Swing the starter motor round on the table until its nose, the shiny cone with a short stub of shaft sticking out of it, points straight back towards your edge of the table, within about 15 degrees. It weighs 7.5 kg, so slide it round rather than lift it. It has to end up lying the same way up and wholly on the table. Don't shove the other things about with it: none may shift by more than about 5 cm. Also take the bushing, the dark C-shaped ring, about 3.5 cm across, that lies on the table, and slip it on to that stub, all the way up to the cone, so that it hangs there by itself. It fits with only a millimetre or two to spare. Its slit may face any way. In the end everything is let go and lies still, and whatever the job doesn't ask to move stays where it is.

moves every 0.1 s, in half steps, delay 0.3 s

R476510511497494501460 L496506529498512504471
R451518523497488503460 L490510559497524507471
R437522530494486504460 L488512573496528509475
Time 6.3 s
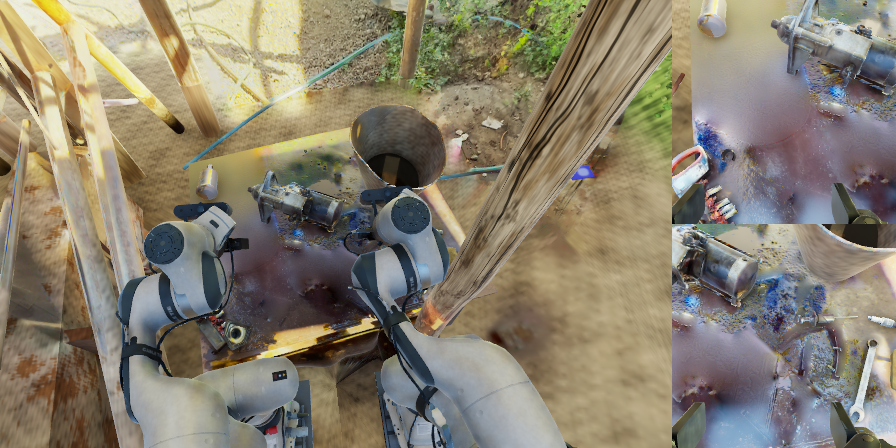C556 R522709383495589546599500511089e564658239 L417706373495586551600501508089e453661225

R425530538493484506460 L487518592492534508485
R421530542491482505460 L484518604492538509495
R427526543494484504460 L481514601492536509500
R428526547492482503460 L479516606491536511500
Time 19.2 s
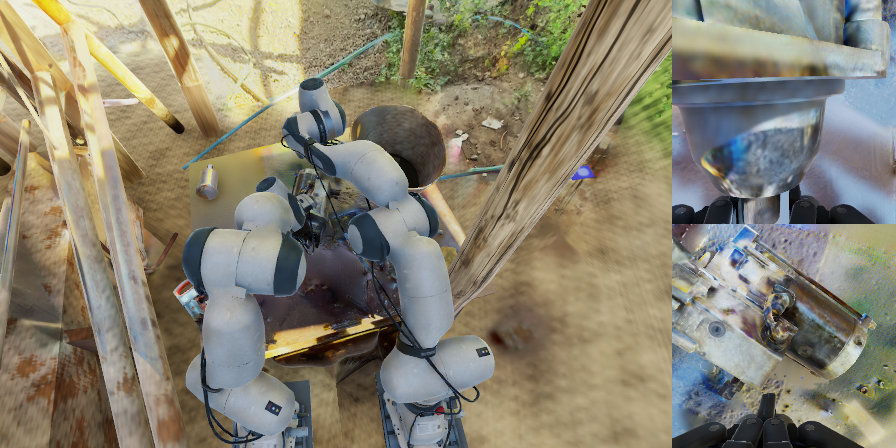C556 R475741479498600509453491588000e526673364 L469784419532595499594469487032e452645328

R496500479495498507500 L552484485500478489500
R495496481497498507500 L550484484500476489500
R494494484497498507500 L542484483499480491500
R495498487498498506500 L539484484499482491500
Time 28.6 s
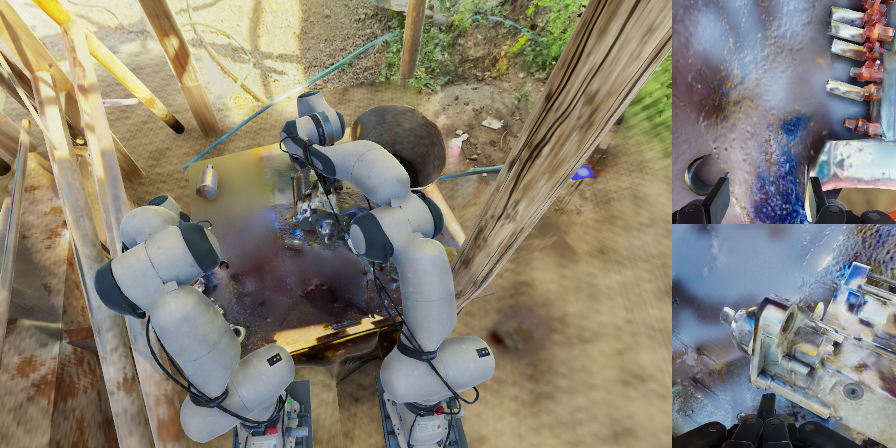C556 R484748451512596474453528584000e527669362 L372793398513598487432499427060e411650328

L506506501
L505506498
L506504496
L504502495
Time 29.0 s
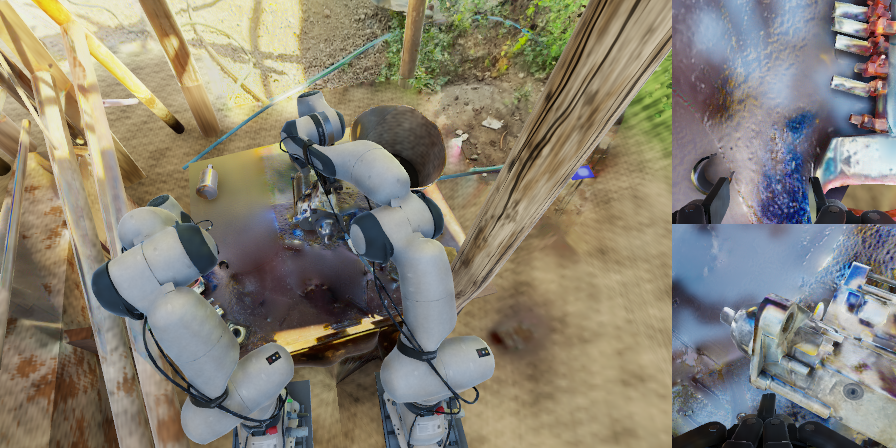C556 R484748450512596474453528584000e528669362 L373793399513598488430500428060e410651328

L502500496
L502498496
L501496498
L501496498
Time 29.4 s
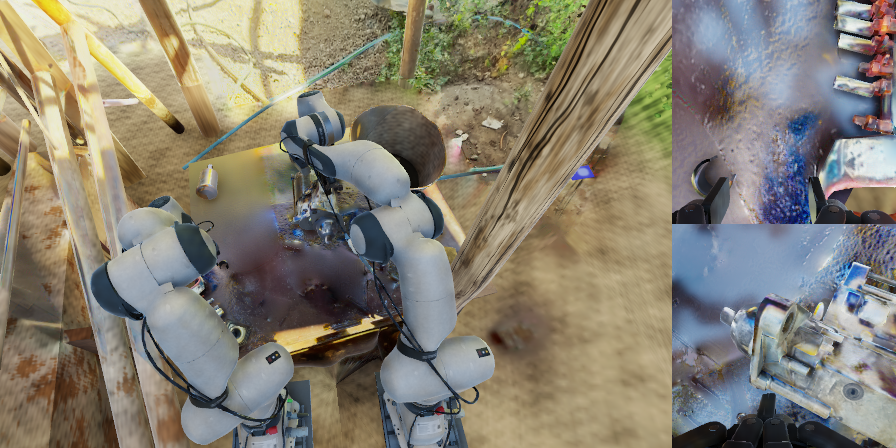C556 R484748450512596474453528584000e528669362 L373794399513598488430501428060e409651328

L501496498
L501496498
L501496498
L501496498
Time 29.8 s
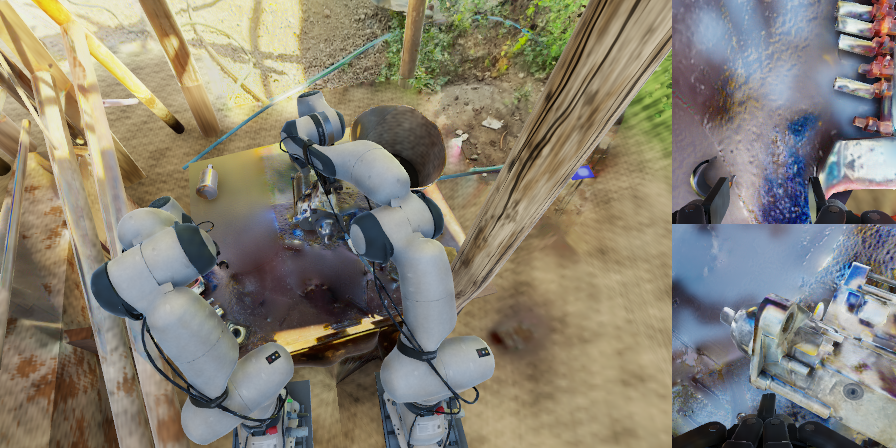C556 R484748450512596474453528584000e528669362 L373795399513598488431500428060e409651328

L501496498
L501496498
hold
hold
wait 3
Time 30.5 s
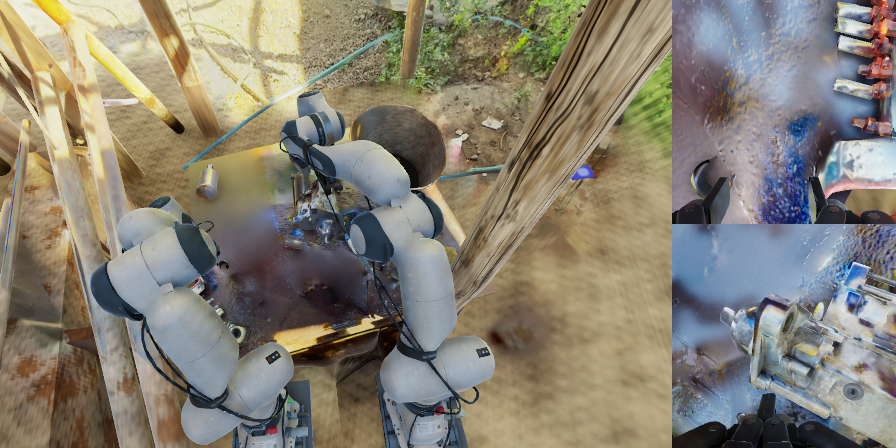C556 R484748450512596474453528584000e528669362 L373794399513598488431500428060e409651327

L510498513492498492506
L520494524485498485506
L532496542479496478500
L537502561478496475500e448564545
L538518568478494471500e433584554
L535530567476494470500
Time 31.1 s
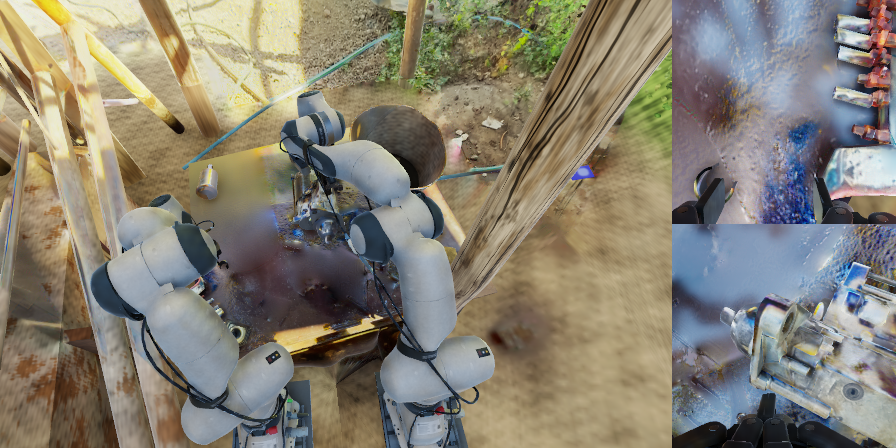C556 R484748450512596474453528584000e528669362 L375793398515598484431499428066e409651328

L516532550482494477500
L501536538487496484500
L498536525494498489500e448558519
L497536516497500492500e450548509
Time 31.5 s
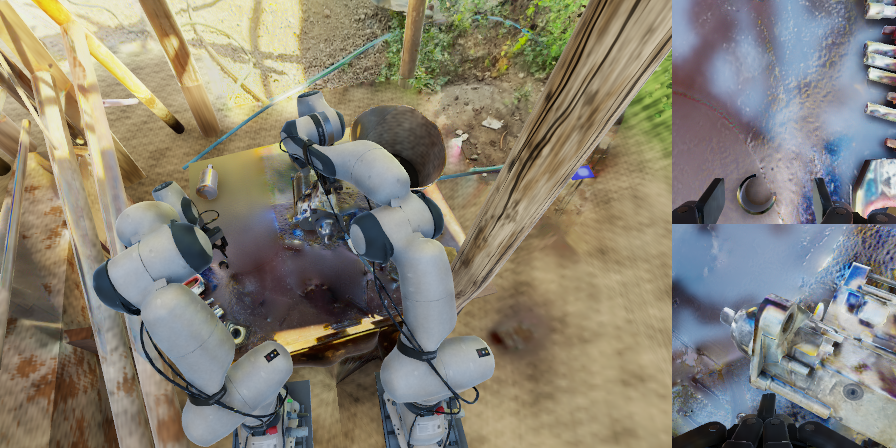C556 R484748450512596474453528584000e527669362 L382792405527593474433499426066e404658333

L498534514496500494500
L497532512498498495500
L499526513
L503526514498500495490e466536503
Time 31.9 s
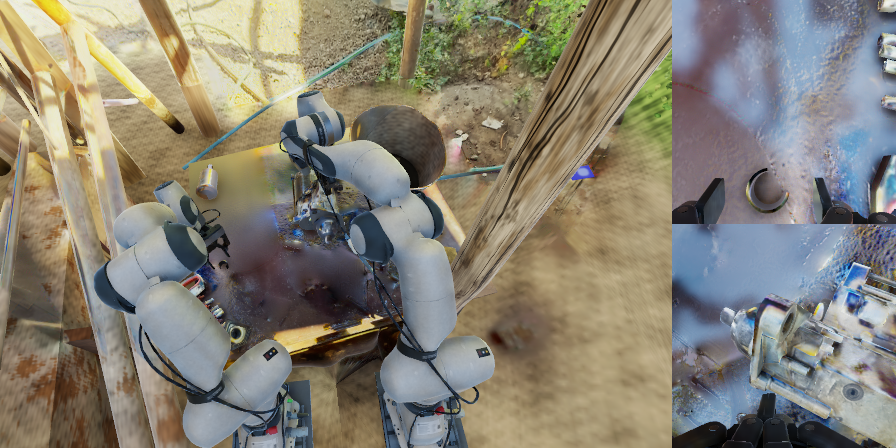C556 R484748450512596474453528584000e527669362 L382796407529591472433499426066e399663335

L502526516500500496490e462538501
L500530515500498496493
L498528514
L498526514
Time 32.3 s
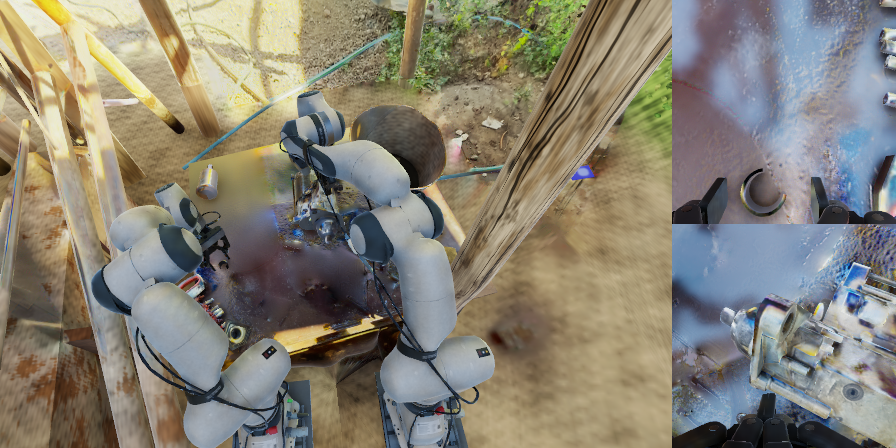C556 R484748450512596474453528584000e527669362 L382798407530591471433499426059e396665335

L499522517e471534503
L499518517e473530502
L499516517
L498514514500498496460
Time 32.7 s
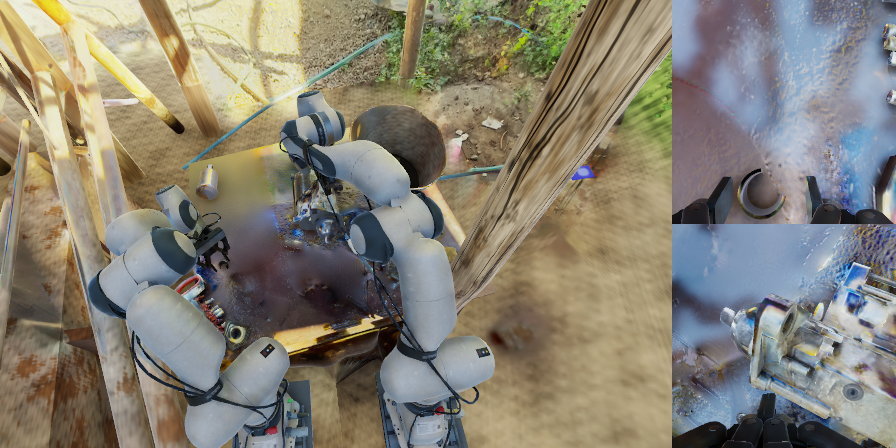C556 R484748450512596474453528584000e527669362 L382800406530591471433499426056e393667334

L499514513500500496460
L502512512500500496460
L504508506499500497460
L501506503499500497465
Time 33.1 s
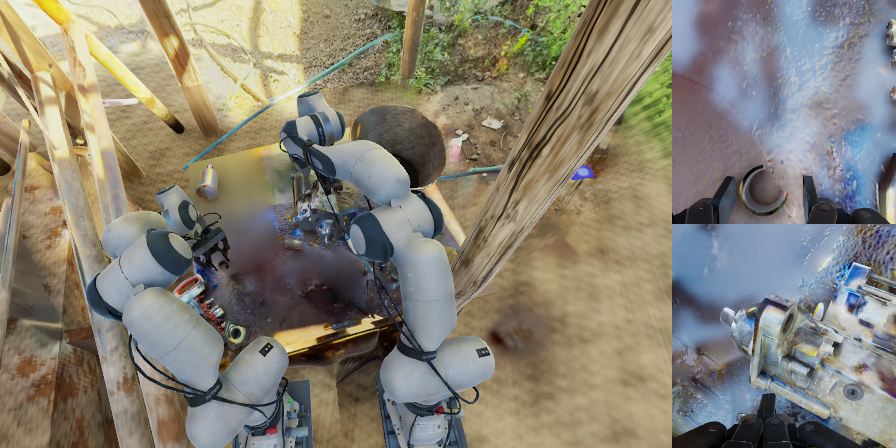C556 R484748450512596474453528584000e527669362 L382801408530591472433499425042e391669333

L503506499498500499465
L503506499498500499465
L503506499
L503506499
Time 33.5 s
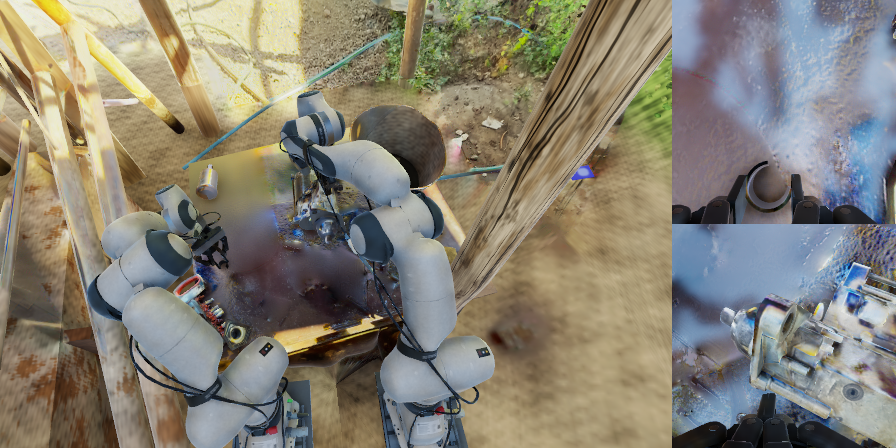C556 R484748450512596474453528584000e527669362 L382802409531591472433500425035e390670334

L503506499
L503506499
L503506499
L503506499
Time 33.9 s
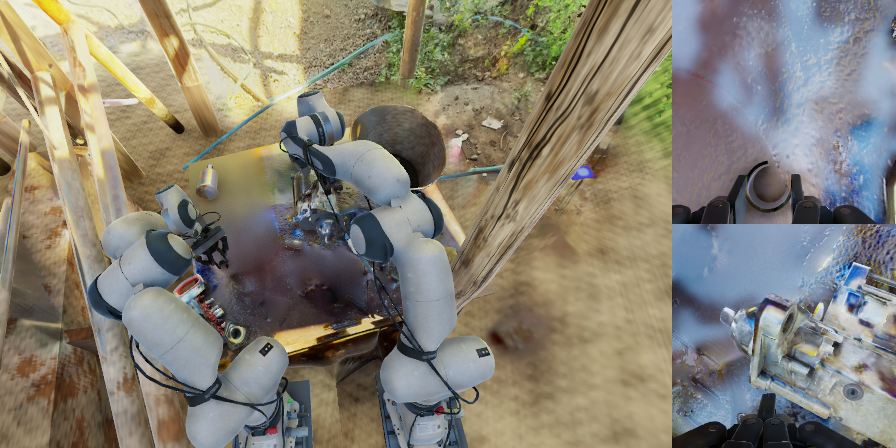C556 R484748450512596474453528584000e528669362 L382802409532590472433500425035e391670334

L503506499
L503506499
L503506499
L503506499
L503506499
L503506499
L503506499
L503506499
L503506499
L503506499
L503506499
L504486500507500514490
L507466499514500528490
L514448497522500540490
L523428486525502548490
L536412472526504550490
L544402462527506553490
L558400455530508552490
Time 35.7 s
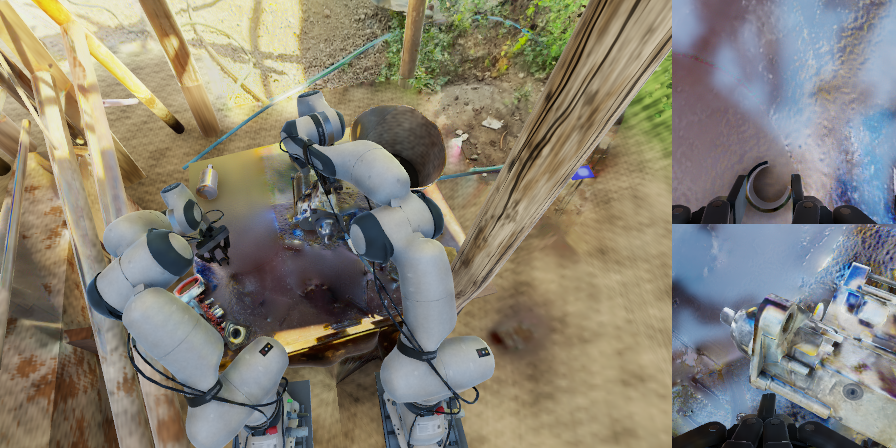C556 R484748451512596474453528584000e528669362 L382801412523595478434498425035e393666332

L567404450530510552490
L575412447530510547490
L577420446530510543490
L561432450524508534490
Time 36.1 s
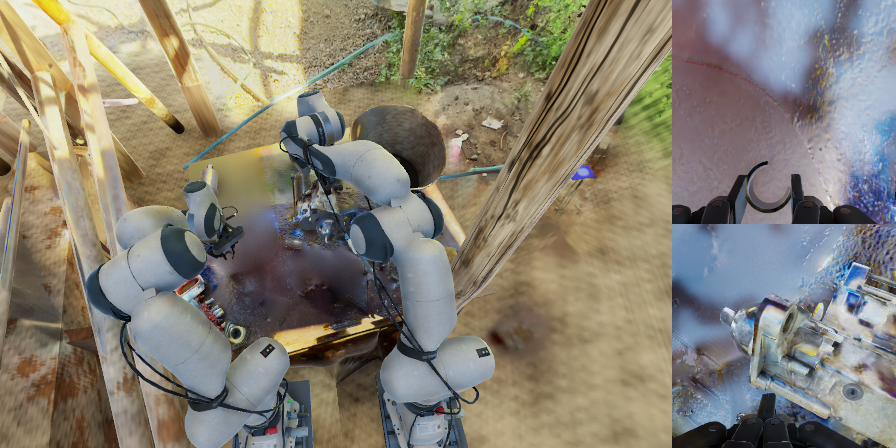C556 R484748451512596474453528584000e528669362 L390792414500600492432494427035e406652327

L557438453524508530490
L557442457525510528490
L560446462526512526490
L570448464527512523490
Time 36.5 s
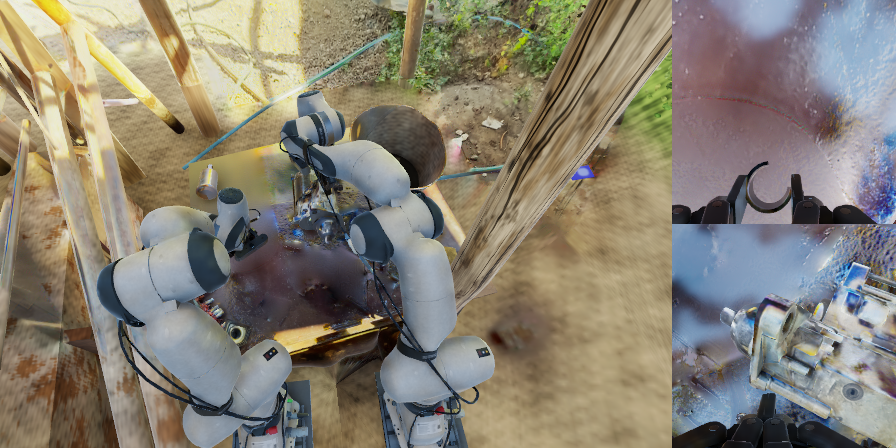C556 R484748451512596474453528584000e528669362 L404784411482598505429490430035e420642320

L575450467528514521490
L580450466528514521490
L553458468522510516490
L556460470521510513490
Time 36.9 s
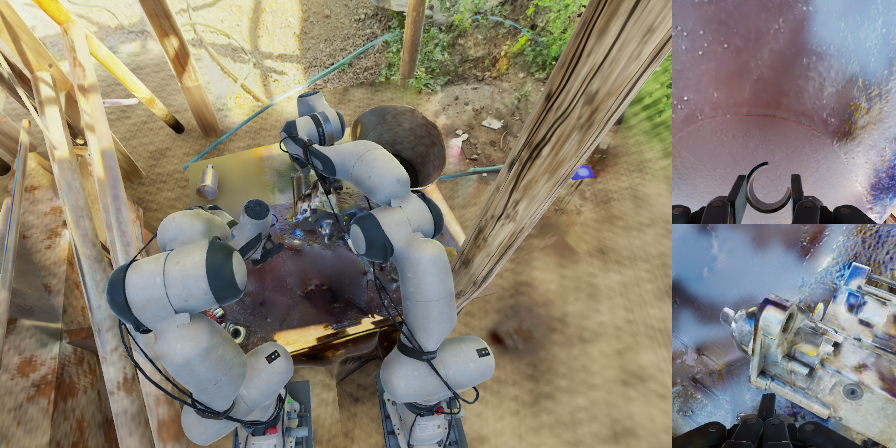C556 R484748451512596474453528584000e528669362 L415780410472594518425490435035e429638314

L561462474524512510490
L574464475526514511490
L557470474520510509490
L560472476521512507490
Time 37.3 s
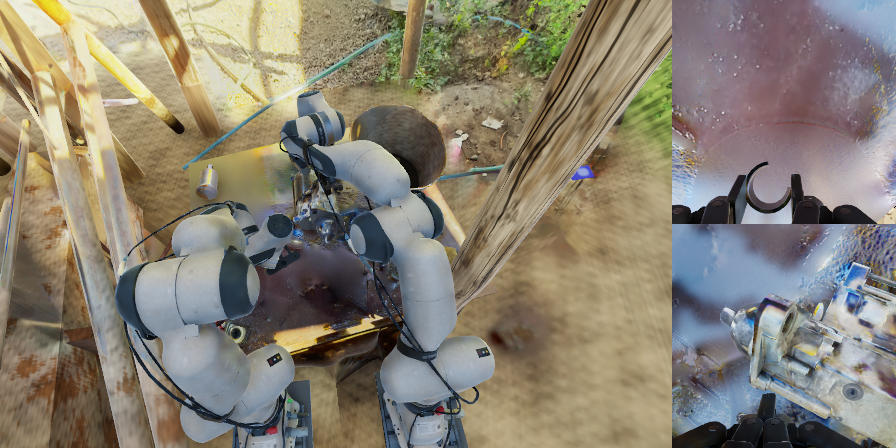C556 R484748451512596474453528584000e528669362 L426777408467590530421492439035e435636310

L562472476523514508490
L574474479525516507490
L555478478519510506490
L559478479522512505490
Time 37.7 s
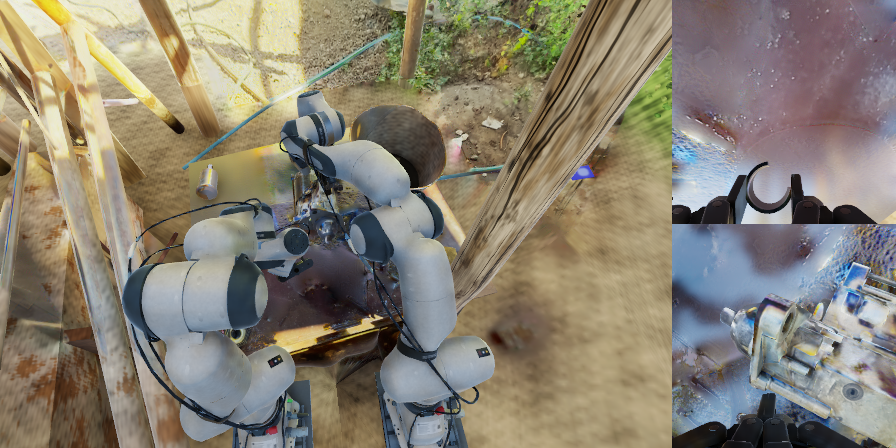C556 R484748451512596474453528584000e528669362 L438775408468585542417495445035e439635307

L558480481526514505490
L564482482529516504490
L574488484532516503490
L580490486533518499490
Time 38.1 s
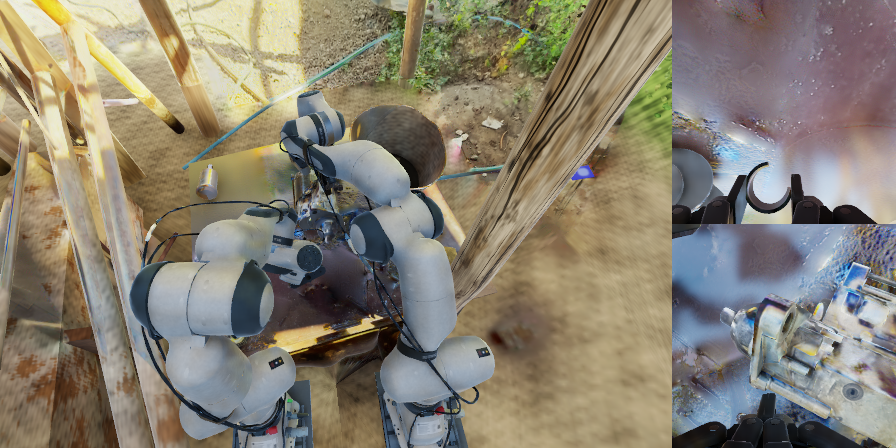C556 R484748451512596474453528584000e528669362 L450774408472580553412501452035e442635306

L566494487529516499490
L566502489530516495490
L560508491531516494490
L544512488525514493490
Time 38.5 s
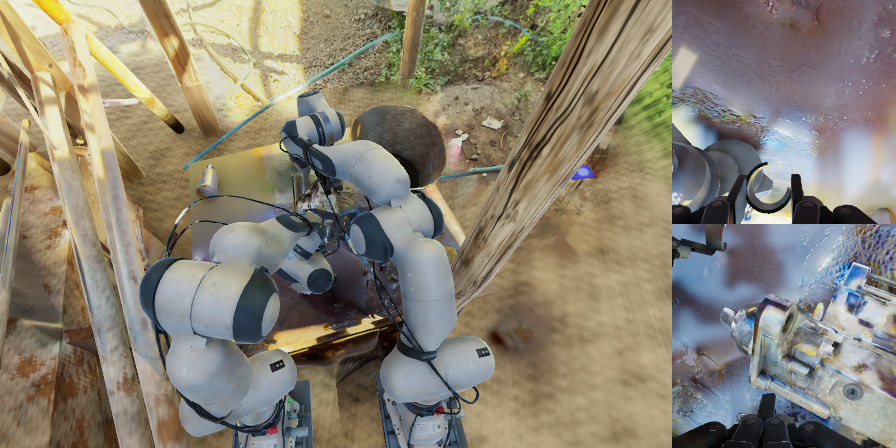C556 R484748451512596474453528584000e528669362 L463773408479571568408509462035e445635306

L538516488523512492490
L528516490523510492490
L523516492521510492490
L516516487518508494490
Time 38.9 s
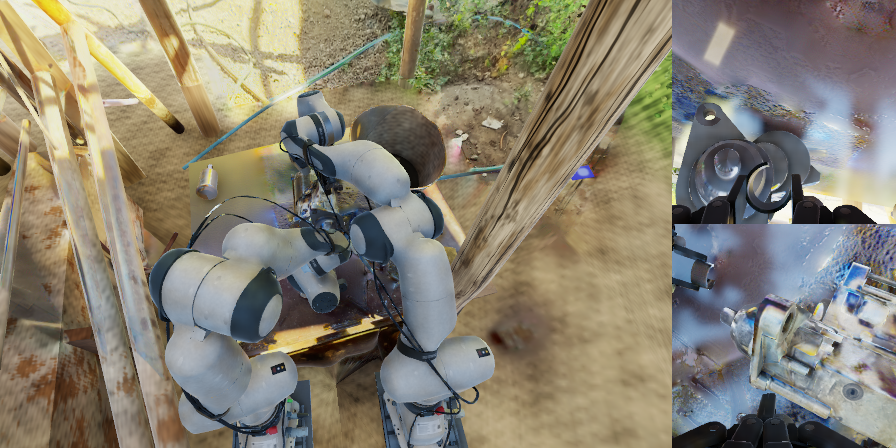C556 R484748451512596474453528584000e528669362 L474773409489560580406519473035e445636310

L507516488515506496490
L501514487512504497490
L498512488512504498490
L497512488512504498490
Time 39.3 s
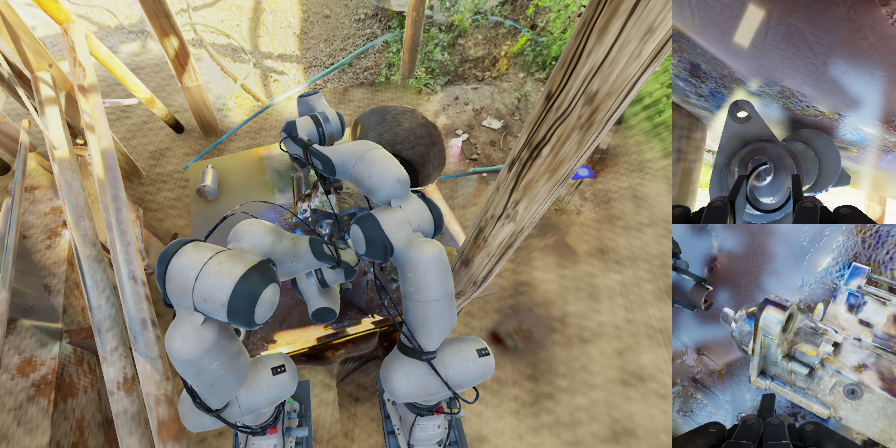C556 R484748451512596474453528584000e528669362 L481775411497550586406528481035e444638316

L495512487511504500490
L496514485511504500490
L489512485508502501490
L483510484505500504490e513500499
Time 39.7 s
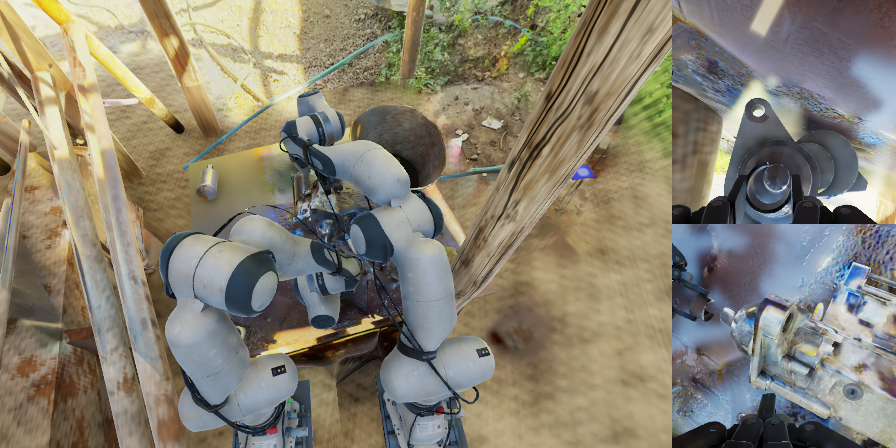C556 R484748451512596474453528584000e528669362 L484776412502544590407533486035e443640321

L477506484501500507490e515494489
L474502485501500509490
L473498486501500509490
L469496487501498509490
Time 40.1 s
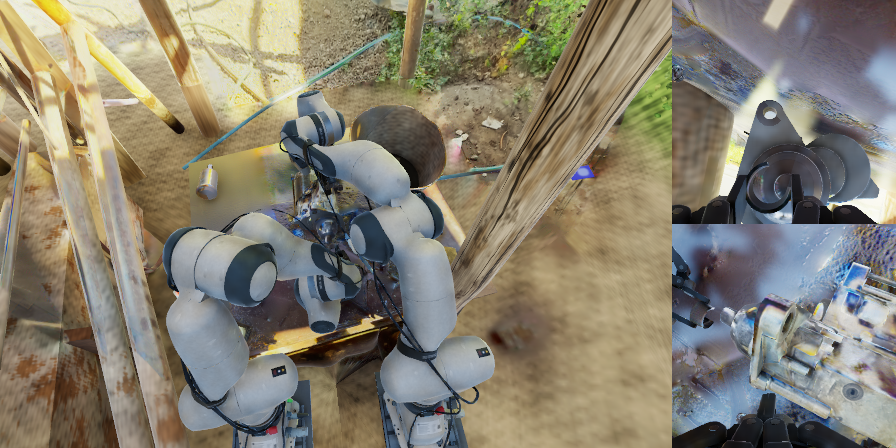C556 R484748451512596474453528584000e528669362 L487778412505540591408537489035e442643325

L471496487501498507490
L479492489501500507490
L488490493
L495490496
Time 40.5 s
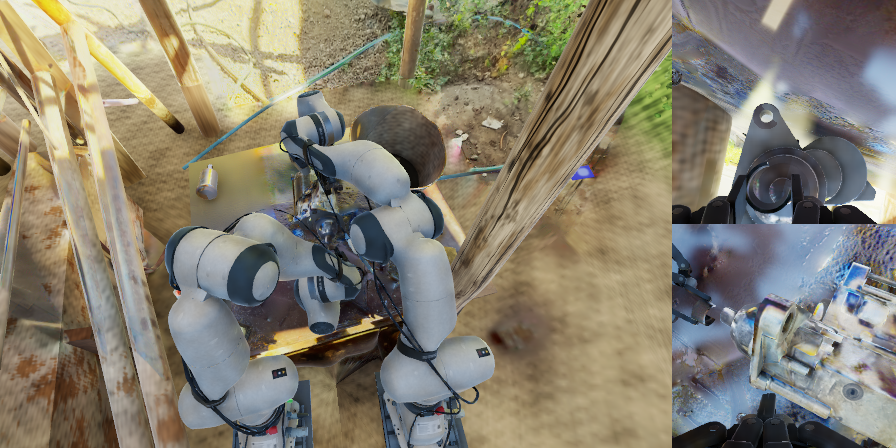C556 R484748450512596474453528584000e528669362 L486779411505541591407536489035e442643325

L499494497
hold
L500506500
L500508500
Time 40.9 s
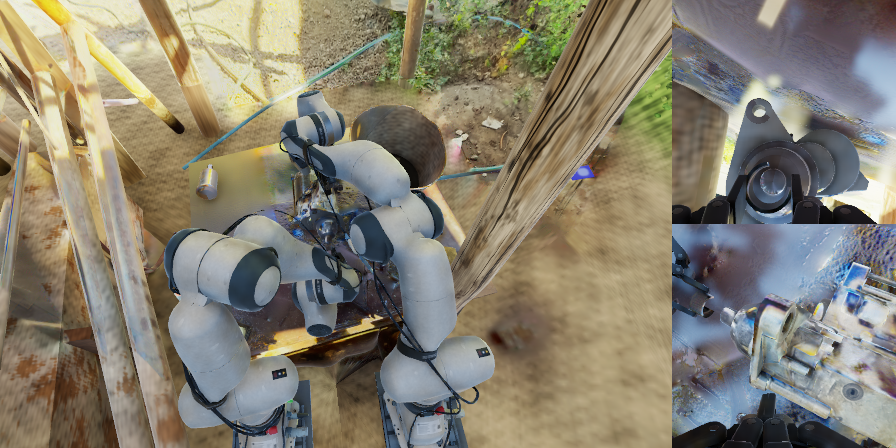C556 R484748450512596474453528584000e528669362 L483777410504540592406534489035e443641323

L500508500
L500508500
L500508500
L499506502
L501506503
L501506503
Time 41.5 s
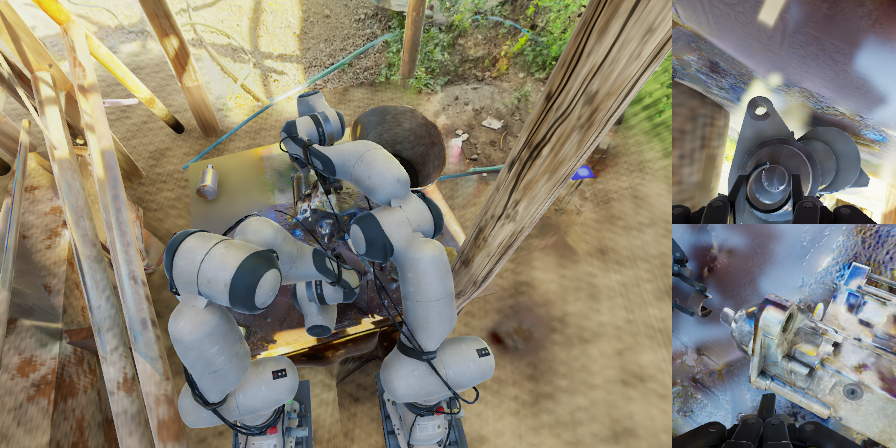C556 R484748450512596474453528584000e528669362 L483777410504539592406533490035e444641322

L501504503
L503504503
L502502505
L502500505
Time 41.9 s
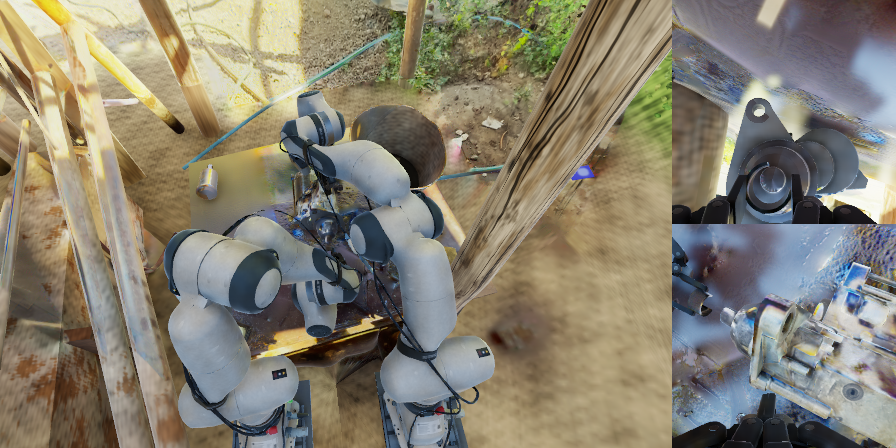C556 R484748450512596474453528584000e528669362 L483777409504540592406533489035e444641322

hold
hold
hold
hold
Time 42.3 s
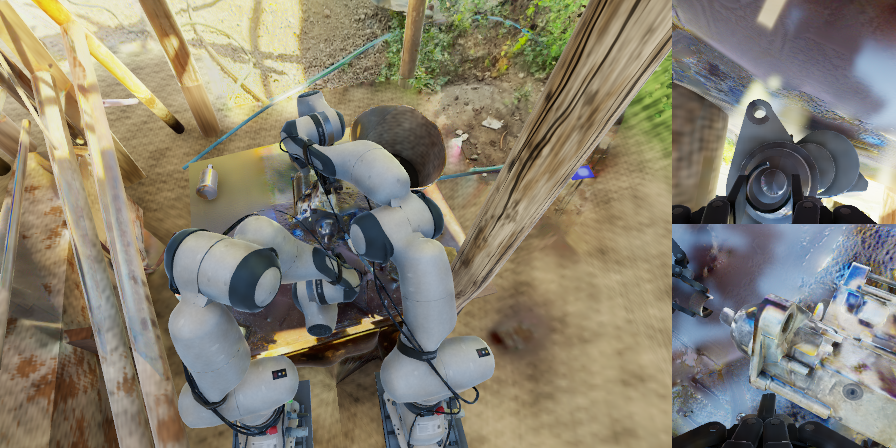C556 R484748451512596474453528584000e528669362 L484778410504540591407534489035e444641323

hold
L498496506487500499490
L498494510473500497490
L496484520462500497490
L495470526460500498490
L495470528472500499490
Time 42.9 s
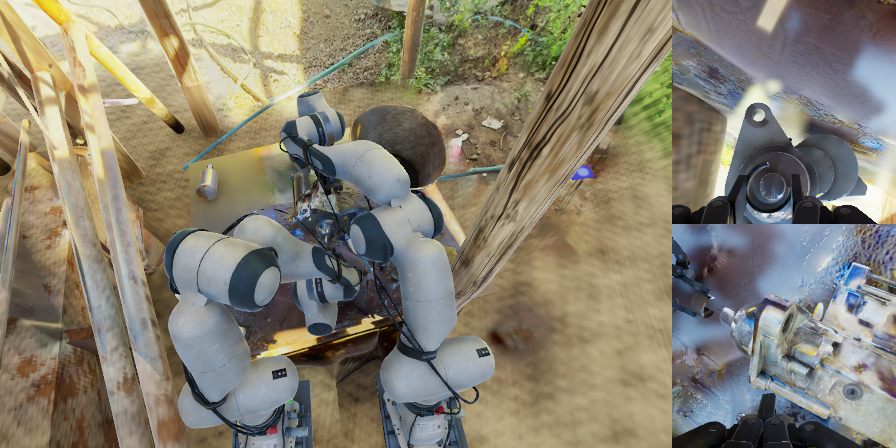C556 R484748451512596474453528584000e528669362 L484779410504544590407534487035e443641323

L495476526487502501490
L497490518
L495502511
L496508509
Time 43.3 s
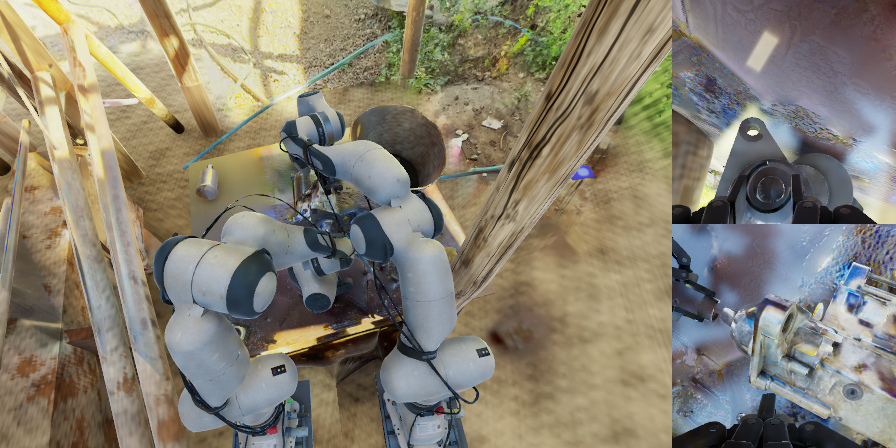C556 R484748451512596474453528584000e527669362 L484777414505560580408534480035e442639318

L497510512
L498512514504502502490
L499512517507502503490
L498512521514502504490
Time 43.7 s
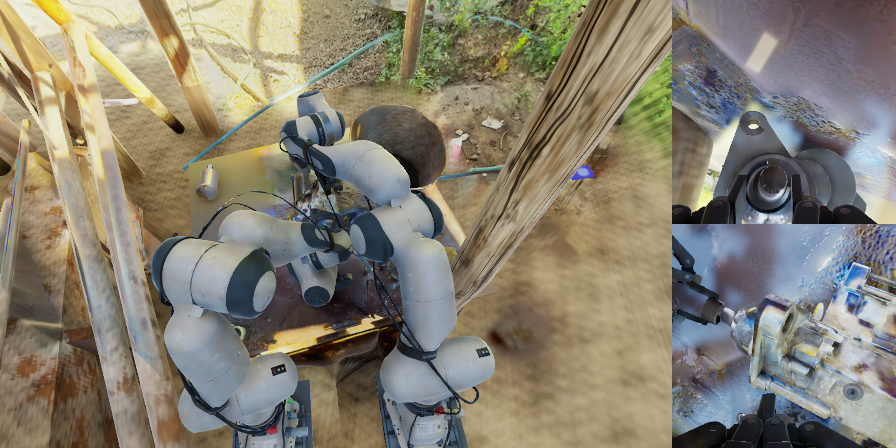C556 R484748450512596474453528584000e527669362 L483776416505560580408533480035e442639319

L498510525522504505490
L499506528528504505490
L500504526531504504490
L500502522531502504490
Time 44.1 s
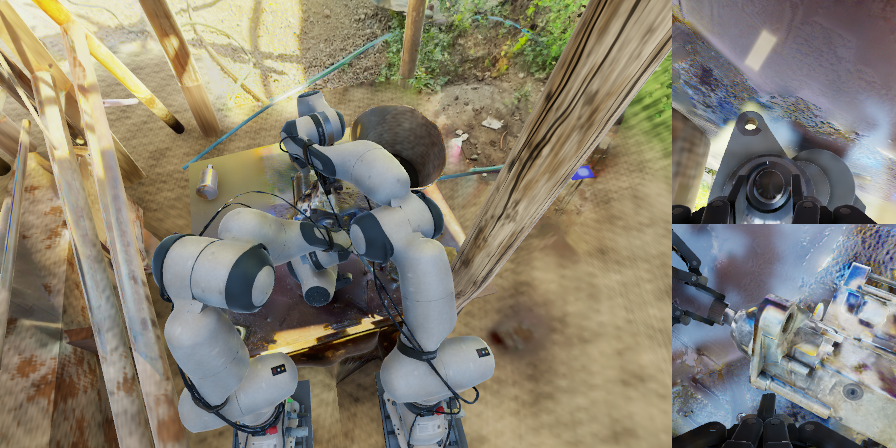C556 R484748450512596474453528584000e527669362 L483777417504559581408533480035e441640321

L500502520530502502490
L503500514523504501490
L503500512518504499490
L503500514512504498490
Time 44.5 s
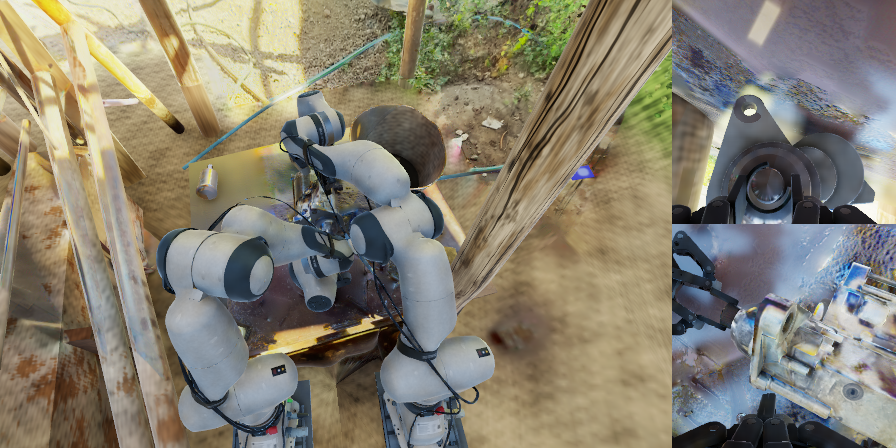C556 R484748450512596474453528584000e527669362 L482778422502548588407532484035e439643327

L502498520508504497490
L500498520505502498490
L500498520505502498490
L501498518505502498490
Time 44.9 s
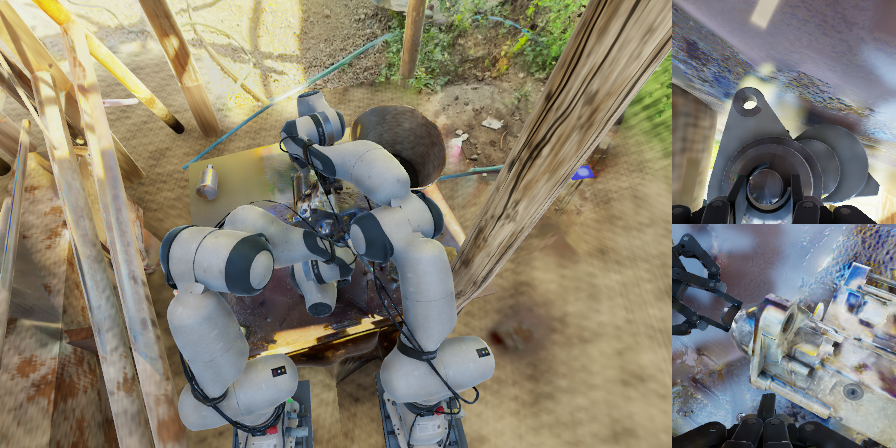C556 R484748450512596474453528584000e527669362 L482778423502542591406532487035e439645330

L501498518505502498490
L501498518505502498490
L501498518505502498490
L501498518505502498490
L501498518
L501498518
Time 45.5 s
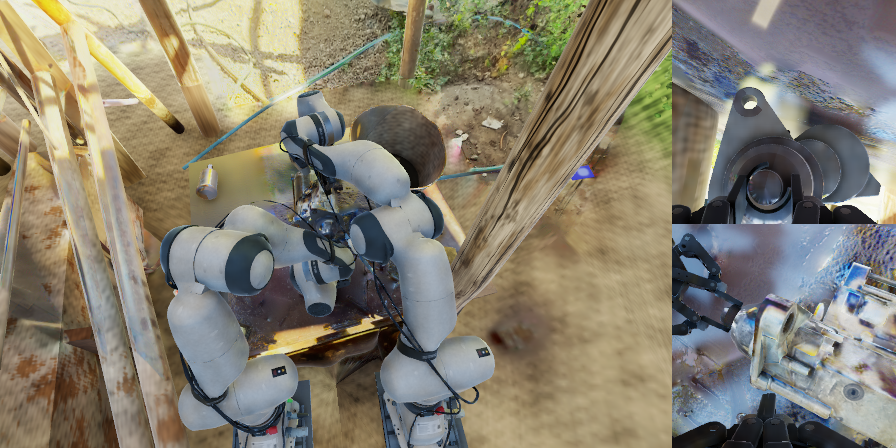C556 R484748451512596474453528584000e527669362 L482778423503542591406532488035e439645330

L501498518
L501498518
L501498518
L501498518
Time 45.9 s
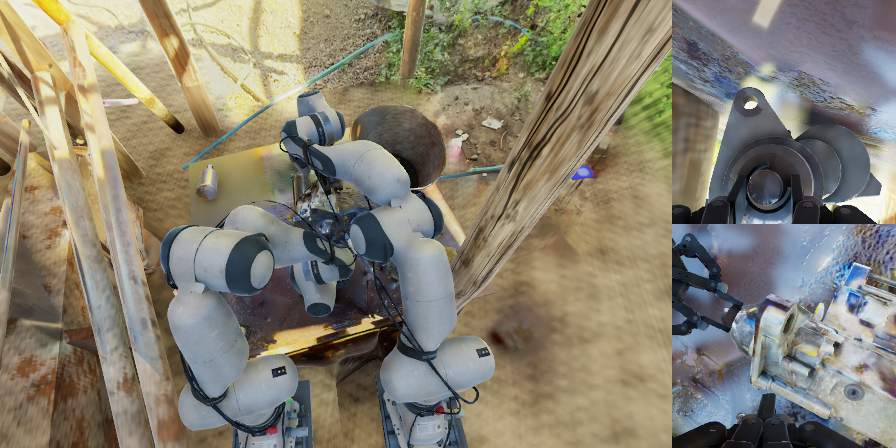C556 R484748451512596474453528584000e527669362 L482778423503542591406532488035e439645330

L501500509503500499490
L501500498500500500490
L501500498500500500517
L501500498500500500517
L501500498500500500517
L503500497500500500510
L507500494
L507500494
